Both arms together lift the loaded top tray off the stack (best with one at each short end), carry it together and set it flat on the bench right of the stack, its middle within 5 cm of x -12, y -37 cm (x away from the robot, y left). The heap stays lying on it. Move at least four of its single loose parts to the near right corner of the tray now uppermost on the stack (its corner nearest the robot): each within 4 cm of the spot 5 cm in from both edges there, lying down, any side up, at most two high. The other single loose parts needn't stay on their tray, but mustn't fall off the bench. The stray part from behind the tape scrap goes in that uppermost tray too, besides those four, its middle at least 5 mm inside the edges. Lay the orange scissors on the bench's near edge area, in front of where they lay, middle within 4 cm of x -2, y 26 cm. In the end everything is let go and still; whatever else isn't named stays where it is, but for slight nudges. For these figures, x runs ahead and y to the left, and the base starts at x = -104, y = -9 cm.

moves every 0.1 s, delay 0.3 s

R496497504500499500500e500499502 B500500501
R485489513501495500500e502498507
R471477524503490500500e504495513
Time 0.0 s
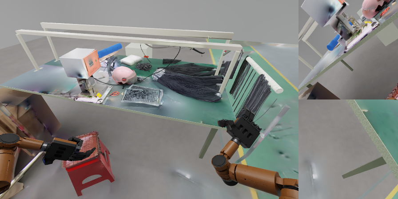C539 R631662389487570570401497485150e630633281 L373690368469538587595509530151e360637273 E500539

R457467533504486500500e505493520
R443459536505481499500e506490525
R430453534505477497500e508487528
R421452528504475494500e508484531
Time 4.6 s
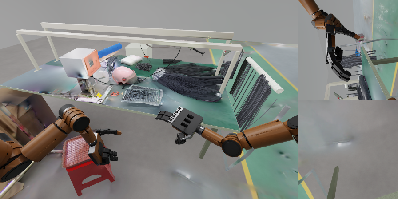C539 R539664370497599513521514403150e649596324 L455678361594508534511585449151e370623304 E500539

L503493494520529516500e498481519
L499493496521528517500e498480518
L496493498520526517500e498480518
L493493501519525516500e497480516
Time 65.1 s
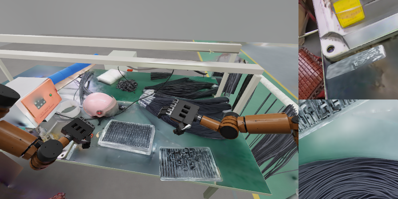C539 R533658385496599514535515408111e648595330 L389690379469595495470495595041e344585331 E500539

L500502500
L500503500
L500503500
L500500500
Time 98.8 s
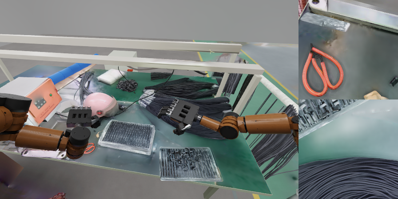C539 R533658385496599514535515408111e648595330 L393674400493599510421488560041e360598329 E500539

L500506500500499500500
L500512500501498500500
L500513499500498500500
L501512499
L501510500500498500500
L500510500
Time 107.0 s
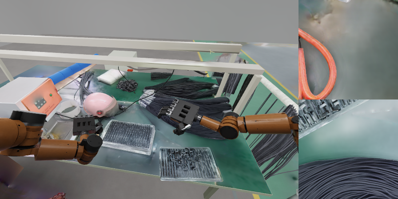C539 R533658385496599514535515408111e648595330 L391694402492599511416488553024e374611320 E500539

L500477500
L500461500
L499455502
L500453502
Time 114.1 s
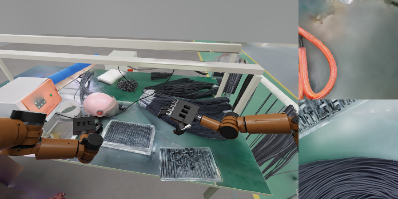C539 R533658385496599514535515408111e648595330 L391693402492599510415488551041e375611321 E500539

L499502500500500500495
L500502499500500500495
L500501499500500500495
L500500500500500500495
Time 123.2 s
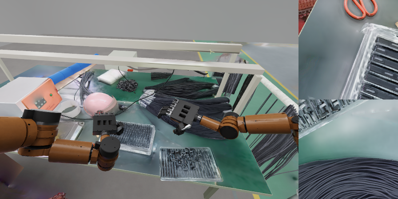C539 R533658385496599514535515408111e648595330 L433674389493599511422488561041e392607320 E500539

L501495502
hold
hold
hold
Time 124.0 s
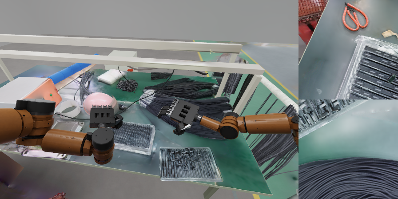C539 R532658385497599515534515407091e648596329 L432661389493599511422488561041e388601326 E500539

R494505487500504501500 L489499493
R494505488500504501500 L490499493
R494505487499504500500 L490499493
R494505487499504500500 L489499493
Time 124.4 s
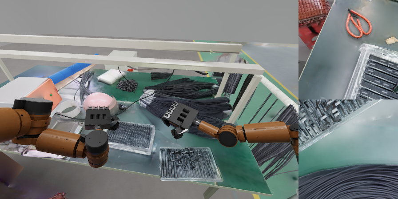C539 R530660380498599516528516405041e647603325 L428660386493599512422488561041e384601327 E500539

R494505487499504501500 L489499493
R494505488499503501500 L490499494
R495505489500503500500 L491499494
R496504490500503500500 L492499495e489505498
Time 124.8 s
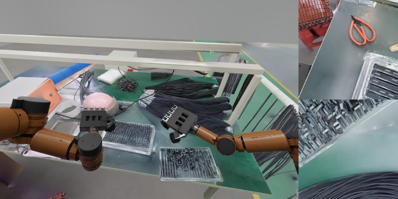C539 R529662376499599516523516404041e645608321 L424660383493599512422488561041e381601328 E500539

R496504491499503501500 L493499496e490506497
R497503493 L493500495
R496503493500502500500 L494500496
R497503494 L495500497
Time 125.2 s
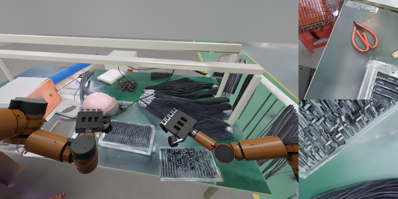C539 R526664371499599516517516403041e641613317 L420659380493599512422487561041e377602328 E500539

R497502493500502500500 L495499497
R498502495 L495499497
R497502495499501500500 L496500497
R498502496500502500500 L496500498
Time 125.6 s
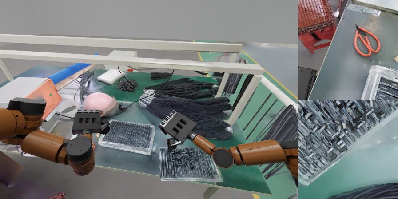C539 R525665369500599516514516402041e639616315 L417659378493599511422488561041e374602328 E500539

R498502496 L497499498e494504497
R498502496 L497499498e494505497
R499501497500501500500 L497501498
R499501497 L497500499
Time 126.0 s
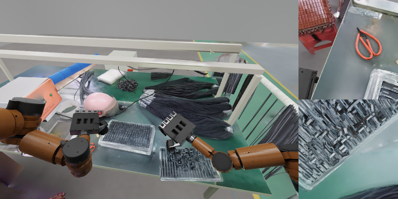C539 R524665367500599516511516402041e637618313 L415659377493599512422487561041e373602328 E500539

R498501497 L498500499
R499501498500501500500 L498500499
R499501498 L498500499
R499501498 L498500499
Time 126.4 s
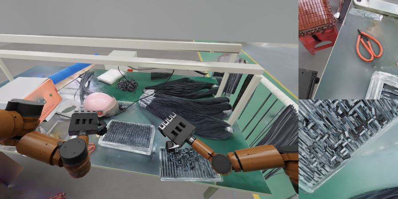C539 R524666365500599516510516402041e636619312 L414659376493599511422488561041e371603327 E500539

R499501498499501500500 L498499499
R499501498 L498499499
R499501497 L498500499e495504497
R499501498500501500500 L498500499e495505496
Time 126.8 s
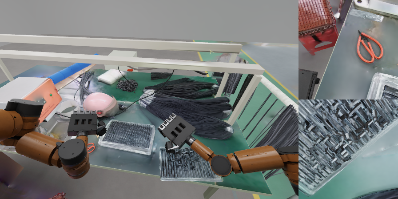C539 R523666365501599516509516402041e636619312 L413658375493599511422488561041e371603327 E500539

R499501498 L498501498
R499501498 L498500499
R499501498500501500500 L498500499
hold
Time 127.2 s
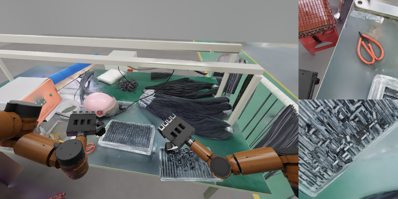C539 R523667364501599516508515402041e635620311 L412658375493599511422488561041e369604326 E500539

hold
hold
hold
R500499500501499500500e502499501
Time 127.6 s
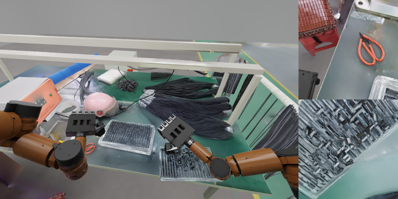C539 R523667363501599516507515401041e634621310 L412658374493599511422488561041e369604326 E500539

R501498501502496501500e508494506
R504498501502492501500e515487513
R508500501502489500500e521481517
R515504500501487499500e525477518
R524509498500487496500e529472518
R534515498498488494500e530469516
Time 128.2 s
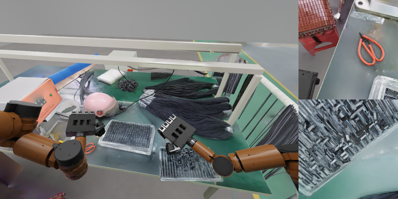C539 R523666363498599517516517403041e639616314 L412658374493599512422487561041e369604326 E500539

R542520498495489492500e531468513
R549522500494492490500e529469509
R550520501494495491500e526471505
R547517501494497492500e522476503
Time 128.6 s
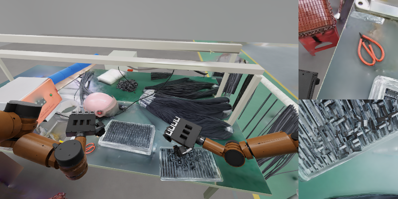C539 R535672361500599512536512407041e651605321 L412658374493599512422487561041e369604326 E500539

R539513502496499493500e517481501
R524507502498500496500e509489500
R509503500e504496500
hold
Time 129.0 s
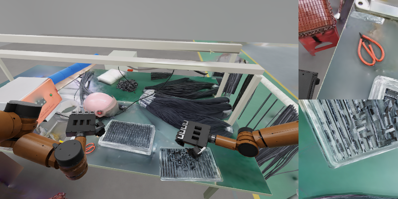C539 R553680360511599503543498410041e661594324 L412658374493599512422487561041e369604326 E500539

hold
hold
hold
R499506502500499499510
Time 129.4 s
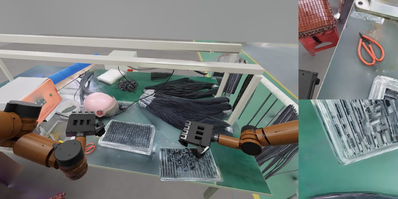C539 R559682360514599501543495410041e663591324 L412658374493599512422487561041e369604326 E500539

R498511504500499499510
R497512504
R498508502
R499507500
R500509500
R500507500
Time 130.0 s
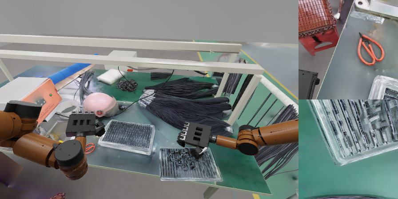C539 R558686362515599501543495410051e660593325 L412658374493599512422487561041e369604326 E500539

R500504500
R500502493
R500501487
R500501487
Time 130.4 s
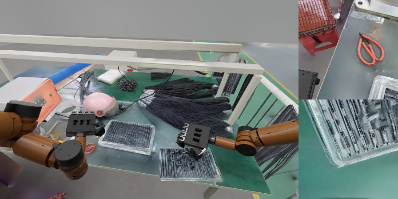C539 R558689362515599502543495410051e658594325 L412658374493599512422487561041e369604326 E500539

R500500487
R500500486
R500500487
R499500487
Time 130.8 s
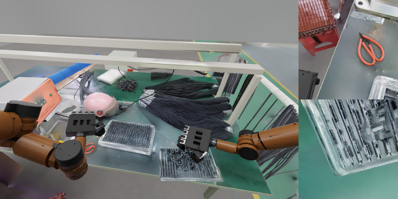C539 R558689357515599502544495410051e660595323 L412658374493599512422487561041e369604326 E500539

R499501486
R500501487
R500500487
R500500486
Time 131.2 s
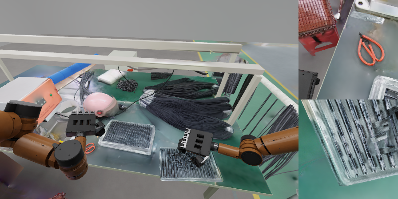C539 R558689352515599502543495410051e661597321 L412658374493599512422487561041e369604326 E500539

R500500486
R500500492
hold
R500497502
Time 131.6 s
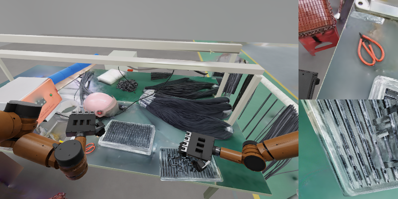C539 R558689346515599502543495410051e663598319 L412658374493599512422487561041e369604326 E500539

R500493504
R506480512501502501479
R512469518501503501479
R511478515503508502500
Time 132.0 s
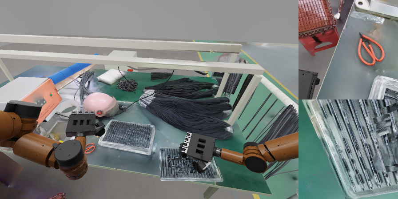C539 R558688345515599501544495410051e664598318 L412658374493599512422487561041e369604326 E500539

R508488512506513505500
R507493507504514506500
R508493508504515505500
R508492510504515505500
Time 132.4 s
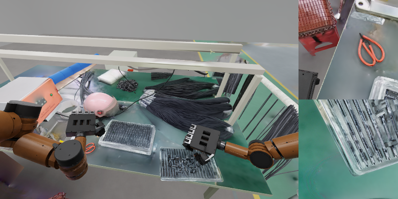C539 R562678352512599505534501406030e669595316 L412658374493599512422487561041e369604326 E500539

R509491511505514505500
R510490513505514505500
R511490515504514505500
R506494508503508503500
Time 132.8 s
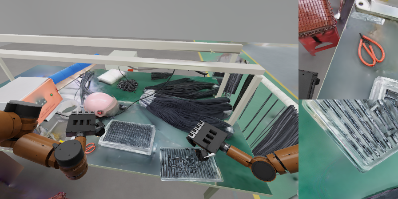C539 R566674358506599511511510401030e669602310 L412658374493599512422487561041e369604326 E500539

hold
hold
hold
hold
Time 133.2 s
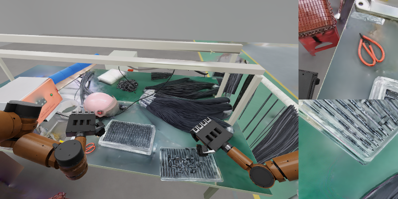C539 R569670362503599516495516401030e667607307 L412658374493599512422487561041e369604326 E500539

R503513499e497503499
R510540496499501500500e491511496
R514554492e486517493
R510541491e488514493
R504516496e495506497
R501503499
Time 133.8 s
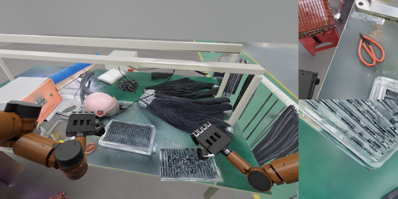C539 R571679362502599515494515401030e665609306 L412658374493599512422487561041e369604326 E500539

hold
hold
hold
R499500500501499500500
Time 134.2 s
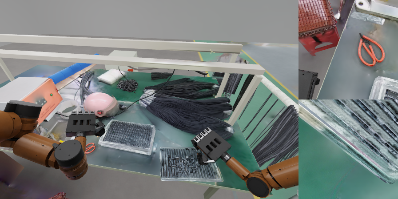C539 R574689360503599515494515401030e662613304 L412658374493599512422487561041e369604326 E500539

R499501501
R499502501
R499502500
R500502500
R500502500
R499502500
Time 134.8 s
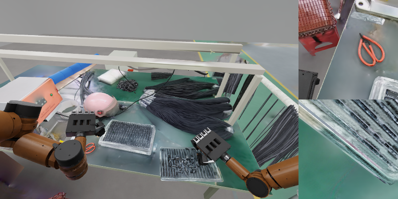C539 R574690360503599516495516401030e662613304 L412658374493599512422487561041e369604326 E500539

R499502500
hold
R500501500
R500502500
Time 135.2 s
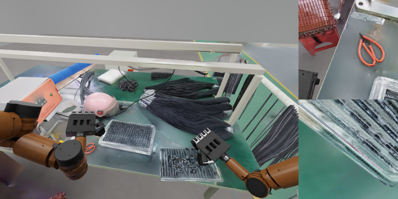C539 R574691360503599516495516401030e661613304 L412658374493599512422487561041e369604326 E500539

R500502500
hold
R499502500
R499502500
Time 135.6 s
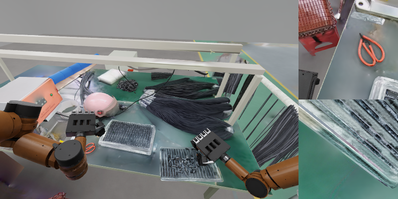C539 R574691360503599516495516401030e661614304 L412658374493599512422487561041e369604326 E500539

R500500500
hold
hold
hold
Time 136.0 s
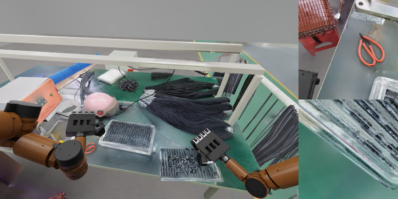C539 R574692360503599516495516401030e660614304 L412658374493599512422487561041e369604326 E500539

R500501503
R501501506
R501501504
hold
R501501501500500500495
R500502501500500500495
R500502500500500500495
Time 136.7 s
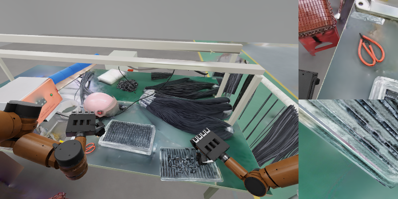C539 R574692361502599516495516401030e660614305 L412658374493599512422487561041e369604326 E500539

R500502500500500500495
R500501500500500500495
R501500500500500500495
R501500499500500500495
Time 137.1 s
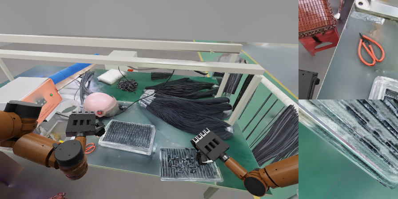C539 R574693362502599516495516401021e660614305 L412658374493599512422487561041e369604326 E500539

R500500500
R500497500
R500494500
R500491500
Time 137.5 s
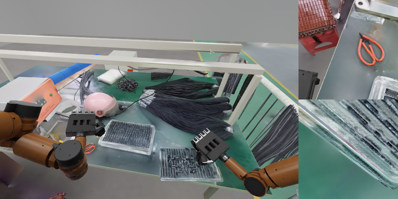C539 R574693361502599516495516401013e660614305 L412658374493599512422487561041e369604326 E500539

R500489500
R493485503
R486481505
R488487504
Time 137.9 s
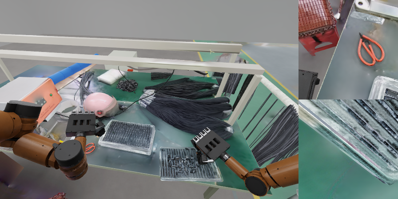C539 R574690361502599516495516401012e661613305 L412658374493599512422487561041e369604326 E500539

R493495502
R495497502
R495497502
R495498501
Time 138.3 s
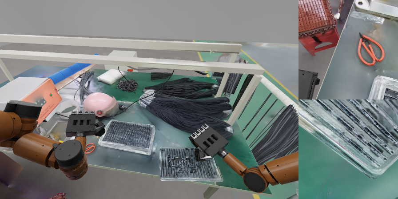C539 R570684363502599516495516401012e661612306 L412658374493599512422487561041e369604326 E500539

R496498501
R497498501
R497498501
R497498501
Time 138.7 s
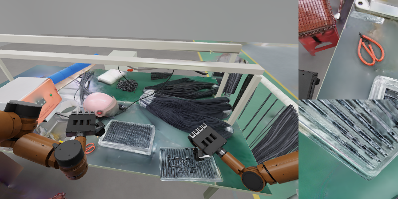C539 R567683363502599516495516401012e660612307 L412658374493599512422487561041e369604326 E500539

R497498501
R497499501
R498499501
R498499501
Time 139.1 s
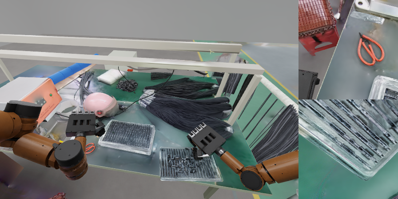C539 R566683364502599516495516401012e660612307 L412658374493599512422487561041e369604326 E500539

R498499501
R498499500
R498499500
R498498501
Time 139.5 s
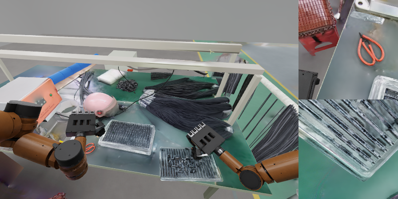C539 R565682364502599516495516401012e659612307 L412658374493599512422487561041e369604326 E500539

R498498501
R498499501
R498499501
R498499501
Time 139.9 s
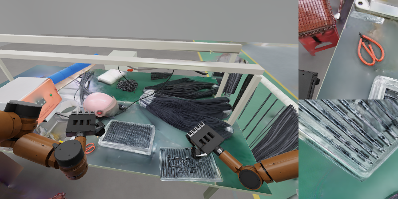C539 R565682364502599516495516401012e659612308 L412658374493599512422487561041e369604326 E500539

hold
hold
hold
hold
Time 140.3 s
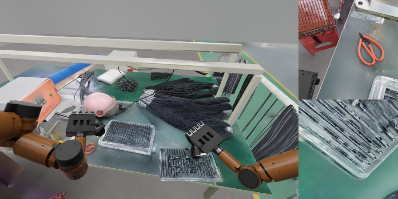C539 R564681365502599516495516401012e658613308 L412658374493599512422487561041e369604326 E500539

R504495499500502500529 L503499498500501500500
R508491498500503500529 L506499495500502499500
R509491498500503500507 L506500494500503499500
R510491499500503500500 L506500495501503499500
R510491498499503500500 L507500495501502499500
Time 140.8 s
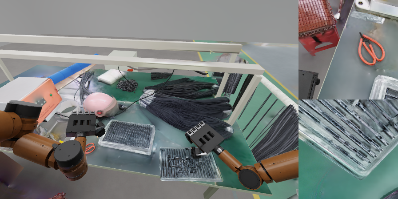C539 R565680364503599516493516402037e659612307 L413658374494599512422488562041e369604326 E500539

R510491498500504500500 L506500494500502499500
R509491498500503500500 L506500494500503499500
R506495498 L504500496
R508497499500503500500 L506500495501502499500
